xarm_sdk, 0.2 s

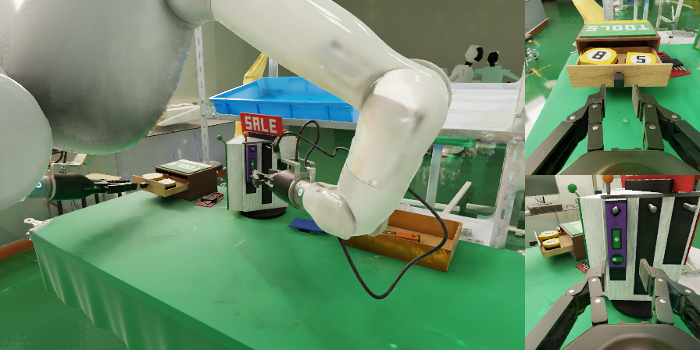R 352 -67 157, 62 78 -9, 78 -62 -2, 41. L 255 350 84, 97 -8 -24, -9 -100 -1, 33. Camera -435 -534 422, 82 49 -28, 51 -86 0
right.set_servo_cartesian([351.8, -67.4, 156.8, -168.7, -84.5, 40.2])
right.set_gripper_position(363)
left.set_servo_cartesian([254.7, 350.0, 83.6, -177.6, -76.2, -7.3])
left.set_gripper_position(291)

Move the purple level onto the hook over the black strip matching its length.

right.set_servo_cartesian([352.7, -61.7, 154.8, -177.4, -85.2, 47.3])
right.set_gripper_position(360)
left.set_gripper_position(302)
